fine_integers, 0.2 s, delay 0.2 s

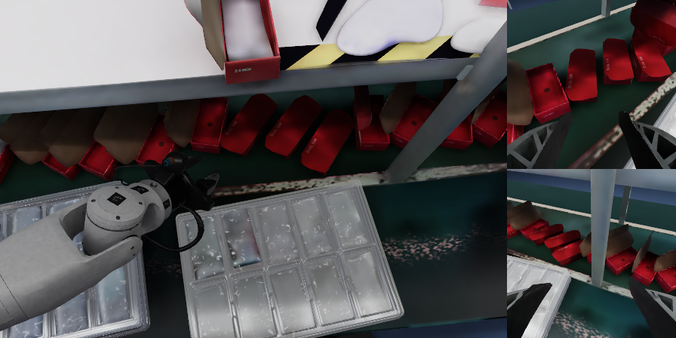R 251 -402 353, 74 33 -59, 38 -92 -3, 82. L 434 96 162, 61 -49 -62, -62 -79 1, 50. Camera 109 30 877, 40 -3 -92, -9 -100 0
25109,-40176,35288,-25842,-4916,-13047,8220,43434,9598,16219,24499,-8407,11833,4988

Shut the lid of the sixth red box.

25109,-40176,35288,-25842,-4916,-13047,8220,41778,11214,18055,24503,-8436,11904,5963
